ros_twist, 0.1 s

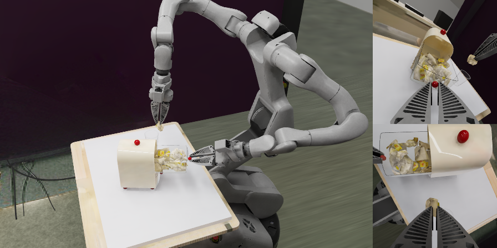R 467 -55 220, 11 1 -99, 89 -44 9, 8. L 382 152 140, 71 -56 -42, -34 -80 49, 14. Camera 816 1244 1123, -29 -77 -56, -94 35 0

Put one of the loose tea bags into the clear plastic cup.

right_twist: {linear: {x: 0.039, y: -0.124, z: -0.036}, angular: {x: -0.10, y: 0.04, z: 0.03}}
right_gripper: {position: 0.003}
left_twist: {linear: {x: 0.000, y: 0.000, z: 0.000}, angular: {x: 0.00, y: 0.00, z: 0.00}}
left_gripper: {position: 0.008}
